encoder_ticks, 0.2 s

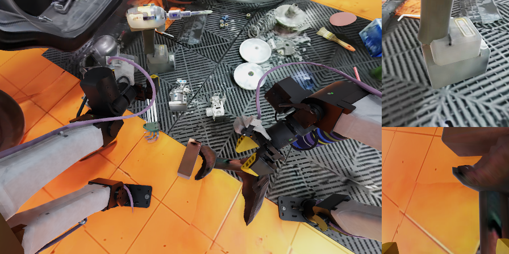R joints 33 90 60 -65 -55 -46, 135 -63 140, -48 67 -57, 78 2 -63, 65. L joints -5 77 30 25 2 4, 389 273 136, 91 -11 -39, -14 -99 -5, 94. Camera 78 61 563, 31 6 -95, 7 -100 -3
2419,3068,2726,1313,1419,1528,65,1995,2928,2384,2328,2070,2093,94

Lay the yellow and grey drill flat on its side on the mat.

2416,3060,2736,1272,1414,1515,66,2050,3062,2353,2641,2163,2144,94
